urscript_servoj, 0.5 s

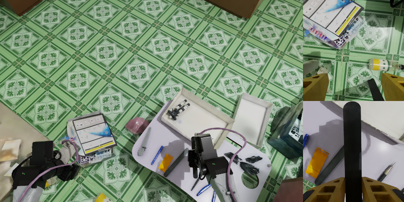R joints 21 98 79 -52 0 15, 360 -169 396, 31 12 -94, 13 -99 -8, 18. L joints 13 67 58 -64 10 31, 238 336 423, 32 -11 -94, -33 -95 0, 59. Camera 159 -15 1321, 42 7 -91, 17 -99 0
servoj([0.3704, 1.7157, 1.3789, -0.9002, 0.0005, 0.2549]) # right
rq_move(206) # right
servoj([0.2335, 1.1747, 1.0128, -1.1117, 0.1826, 0.5358]) # left
rq_move(94) # left

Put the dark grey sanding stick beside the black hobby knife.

servoj([0.5515, 1.5943, 1.1361, -0.8207, 0.2390, 0.7441]) # right
rq_move(214) # right
servoj([0.2335, 1.1747, 1.0128, -1.1117, 0.1804, 0.5358]) # left
rq_move(92) # left
